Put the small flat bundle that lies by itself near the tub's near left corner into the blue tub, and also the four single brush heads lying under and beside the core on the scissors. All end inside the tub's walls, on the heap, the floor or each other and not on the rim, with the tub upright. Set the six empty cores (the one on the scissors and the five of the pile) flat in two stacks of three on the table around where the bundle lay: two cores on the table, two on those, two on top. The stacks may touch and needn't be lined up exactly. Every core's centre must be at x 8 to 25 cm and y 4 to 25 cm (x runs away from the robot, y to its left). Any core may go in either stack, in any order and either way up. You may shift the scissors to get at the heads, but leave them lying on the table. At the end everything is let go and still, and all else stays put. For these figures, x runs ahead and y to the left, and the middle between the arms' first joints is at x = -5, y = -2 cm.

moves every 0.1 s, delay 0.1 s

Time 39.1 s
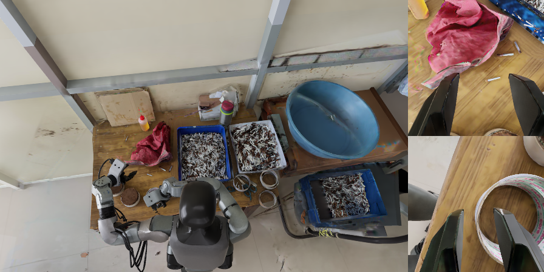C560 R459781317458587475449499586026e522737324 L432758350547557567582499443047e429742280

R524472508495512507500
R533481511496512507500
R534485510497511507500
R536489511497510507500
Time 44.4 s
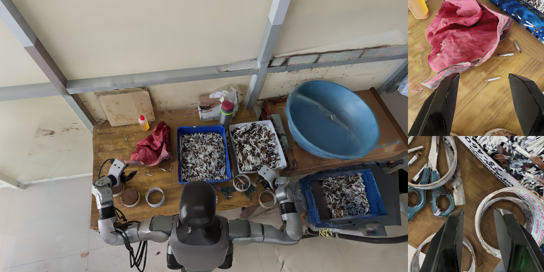C560 R583776347471587540568489573026e592731284 L432758350547557567582499443047e429742280

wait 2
R502507500498500500500
R503515501495500500500
R503523499495500500500
R502527496495501500500
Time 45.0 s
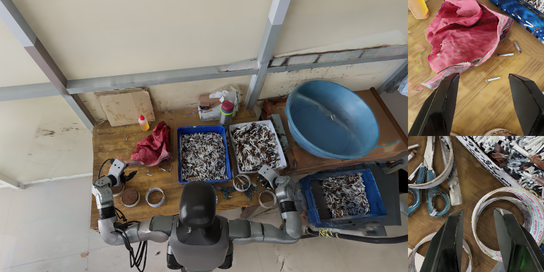C560 R584778348472588539568490573026e592731285 L432758350547557567582499443047e429742280

R501523496497500500500
R500515499
R499509499499500500474
R498505499499500501474
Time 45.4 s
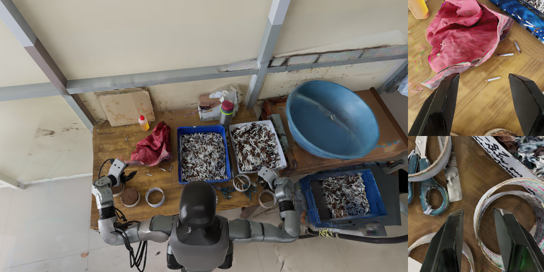C560 R585784347472589536568492573020e591734286 L432758350547557567582499443047e429742280

R498502499499500501487
R498502500
R498502500
R498502500
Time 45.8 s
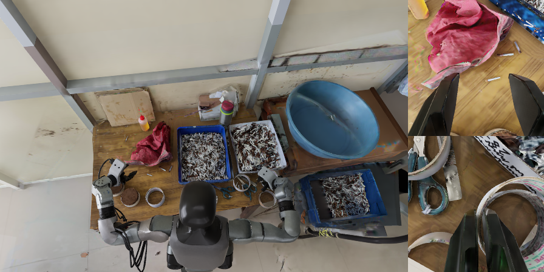C560 R585784347472589536568492573004e591734286 L432758350547557567582499443047e429742280

R498493497
R499484496
R498470495
R497459498
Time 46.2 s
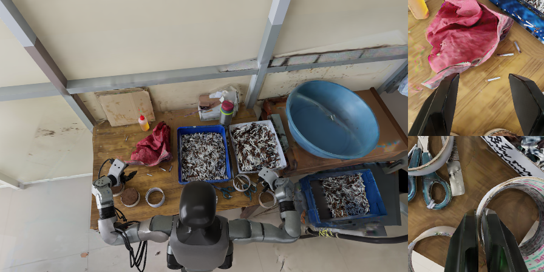C560 R586782345473590534568493573004e591732285 L432758350547557567582499443047e429742280

R497469500
R496483502
R497494502
R498496501
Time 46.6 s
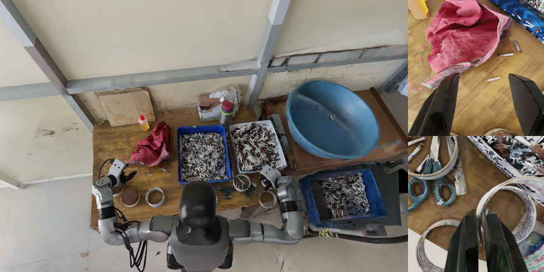C560 R585774345472590535568493573004e592728284 L432758350547557567582499443047e429742280

R499497501
R499498501
hold
hold
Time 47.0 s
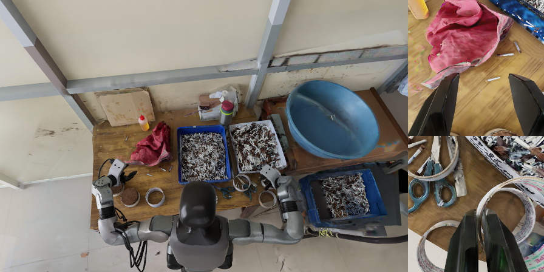C560 R585774345472589535568493573004e592727284 L432758350547557567582499443047e429742280

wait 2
R489495500502496502497
R479490499504491505497
R467486498505486508497
R461485498506484510497
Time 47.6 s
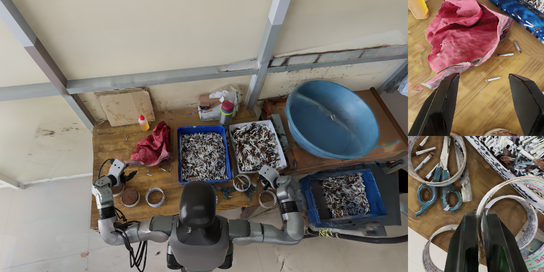C560 R581771345467588535564493576004e592727283 L432758350547557567582499443047e429742280

R458487498506483511497
R457489497505483512497
R456492496504483512497
R456495495503483512497
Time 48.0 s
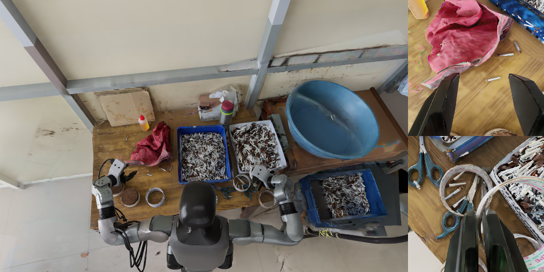C560 R567766344450580534549494587004e592729283 L432758350547557567582499443047e429742280

R455499493502483512497
R455501493501483512497
R455503492500483512497
R456503492499483512497
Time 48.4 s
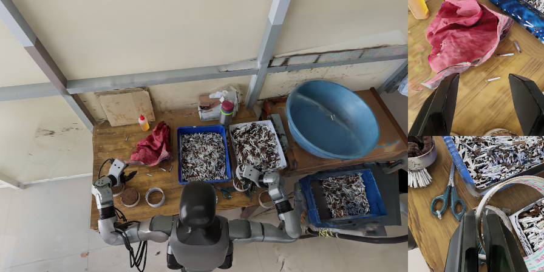C560 R553764343434571525532495595004e591733286 L432758350547557567582499443047e429742280

R457504490498483510497
R457504489498483509497
R457505487497483507497
R458505486497484505497
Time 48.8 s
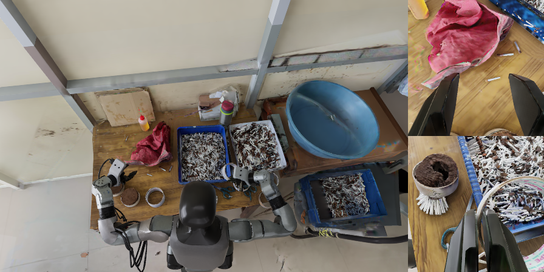C560 R538763342423562512513497599004e590737293 L432758350547557567582499443047e429742280

R459506485497484501497
R459507483497485499497
R460507482498485497497
R461508481497485496497
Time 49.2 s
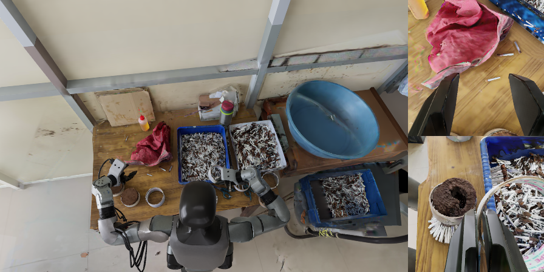C560 R524763338420560497494498600004e586741302 L432758350547557567582499443047e429742280

R462508480498486494497
R463508479499486492497
R464509477500487489497
R465509477501487488497
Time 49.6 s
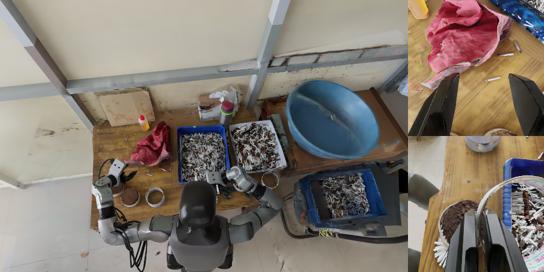C560 R510764332426565484478498597004e579742313 L432758350547557567582499443047e429742280

R467510476501488486497
R468510476502488485497
R468510476503489485497
R468511476504489485497
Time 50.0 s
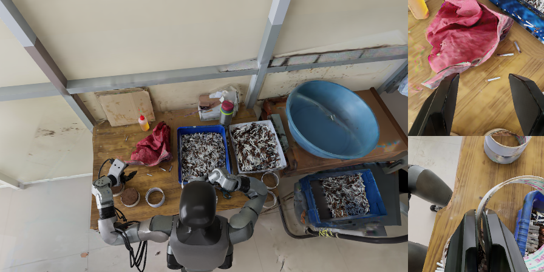C560 R497765324438575477463498593004e565739325 L432758350547557567582499443047e429742280

R469512479505489485497
R470513481505490485497
R477523485505492488497
R482532490504494491497
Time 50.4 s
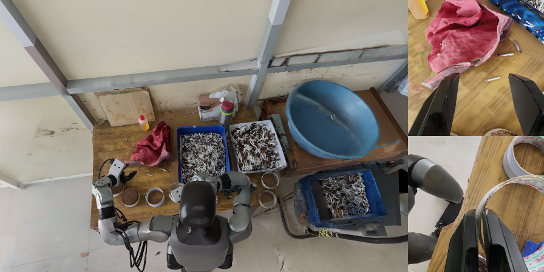C560 R486767316454585473450500586004e547736331 L432758350547557567582499443047e429742280

R490536496504497495497
R494533498503498497497
R498528499
R498517499
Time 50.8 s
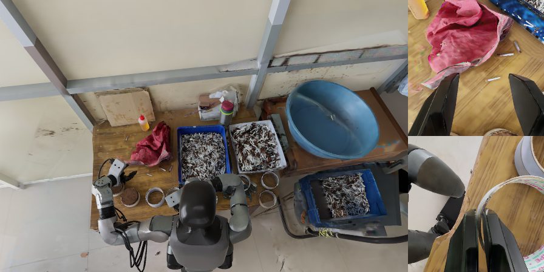C560 R483778315461588475449502586004e541739330 L432758350547557567582499443047e429742280

R497514498502497501497
R497513497501497501497
R497514497
R498512498
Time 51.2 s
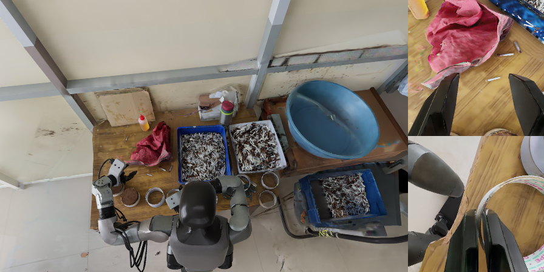C560 R483784315461588474448502585004e542742329 L432758350547557567582499443047e429742280

R498509498
R498508498
R498508498
R498508498
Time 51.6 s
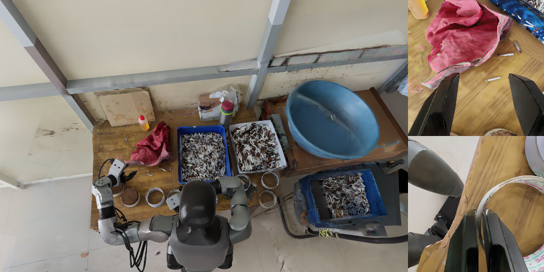C560 R483787315461588474448502585004e542743328 L432758350547557567582499443047e429742280

R498507498
R498505498
R498503498
R498501497
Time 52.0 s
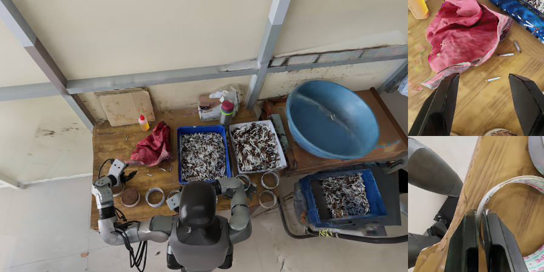C560 R483789315461588474448502585004e543744328 L432758350547557567582499443047e429742280

R498501497
R498501497
R498501497
R498500498
R498500498
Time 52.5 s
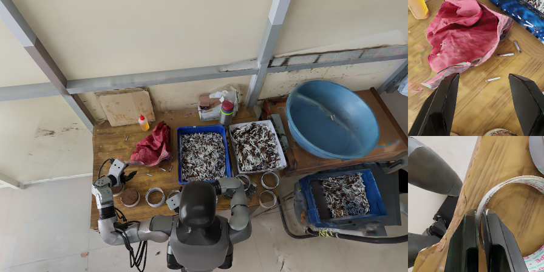C560 R483789315461589475448501585004e542744328 L432758350547557567582499443047e429742280

R499499498
hold
hold
hold
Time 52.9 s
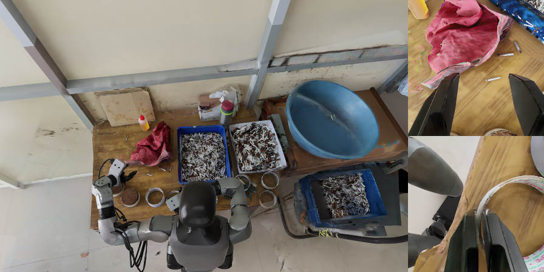C560 R483789314461589475447501585004e542744328 L432758350547557567582499443047e429742280

hold
R500500501500500500523
R500500500500500500523
R500500500500500500517
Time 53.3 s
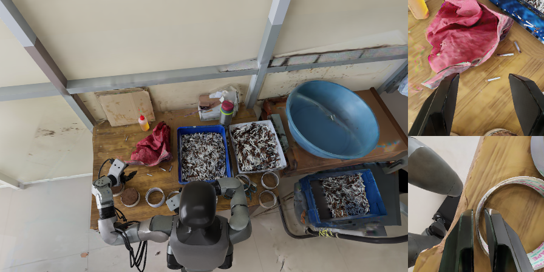C560 R483789314461589475447501585016e542744328 L432758350547557567582499443047e429742280

hold
hold
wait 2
R500486501499505503500
R500472501497510505500
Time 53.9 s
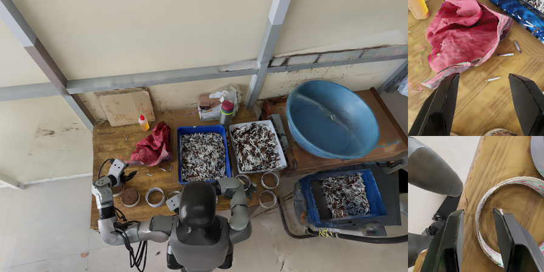C560 R483789314461589475447500585025e543744328 L432758350547557567582499443047e429742280

R504462503496513508500
R512461508495515509500
R520467514496515509500
R524471517496515510500
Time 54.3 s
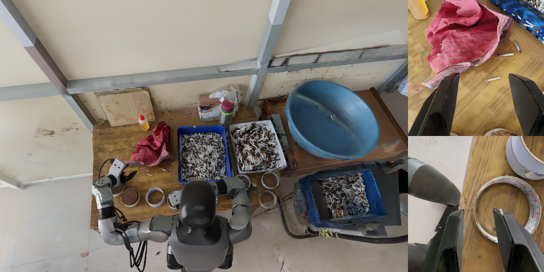C560 R485777317450584478460500592025e547745328 L432758350547557567582499443047e429742280

R528479519497515510500
R530485519497514510500
R531490520498514510500e548498481
R529492521499513511500e547496476
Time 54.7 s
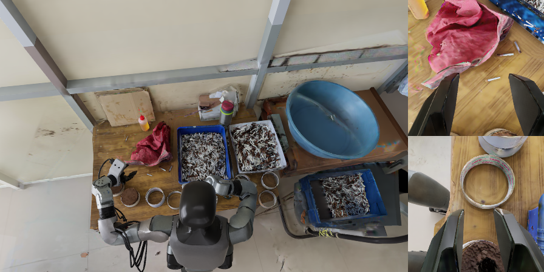C560 R496771324438577487479500598025e560746324 L432758350547557567582499443047e429742280

R529493520499512511500
R527492520499511511500
R530492520500512510500
R532493521501513509500
